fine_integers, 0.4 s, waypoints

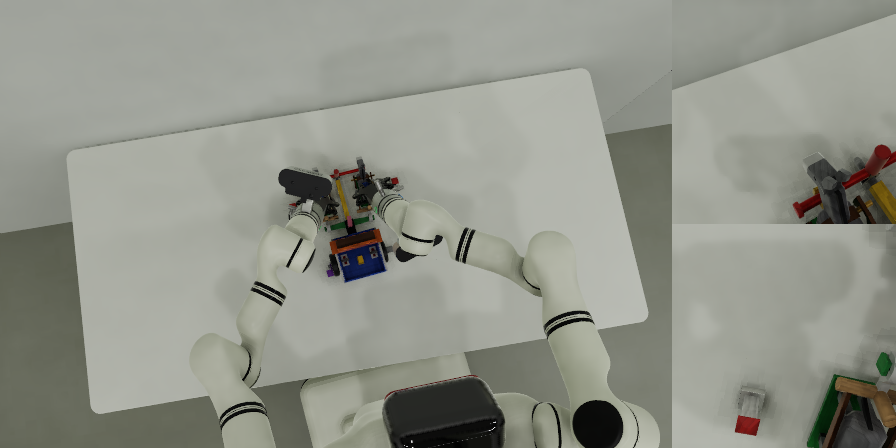R 499 -45 74, 48 12 -87, -25 97 0, 13. L 499 54 74, 43 -24 -87, -49 -87 0, 13. Camera 222 81 1385, 16 -3 -99, -25 -97 -1
49860,-4542,7359,-3270,26005,854,1289,49928,5418,7390,28256,-7435,7493,1276

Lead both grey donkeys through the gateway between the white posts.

50933,-4475,7457,-3294,25974,857,0,50912,5169,7468,28204,-7429,7516,0
